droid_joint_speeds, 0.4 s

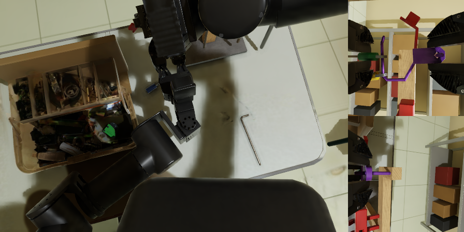R joints -118 -27 112 -113 -155 0 -72, 512 -24 266, 61 -4 -79, 3 -100 7, 26. L joints -25 16 -68 -98 26 0 68, 511 -29 147, 100 4 -3, 4 -100 2, 15. Camera 156 24 780, 23 -5 -97, -23 -97 0

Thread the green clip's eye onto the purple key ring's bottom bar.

[0.00, 0.00, 0.00, 0.00, 0.00, 0.00, 0.00, 0.99, 0.01, 0.00, 0.00, 0.01, 0.00, -0.04, -0.01, 0.64]
